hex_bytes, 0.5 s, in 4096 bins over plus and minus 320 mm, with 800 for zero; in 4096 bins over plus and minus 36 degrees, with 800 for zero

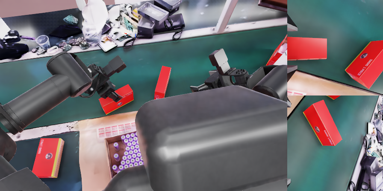R 227 700 464, -46 71 53, 76 1 65, 107. L -120 755 440, 36 91 22, 52 0 -85, 60. Camera 852, 0 87 49, 100 0 0

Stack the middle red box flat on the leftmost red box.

8008008008008008000007CF80187580780A80598E
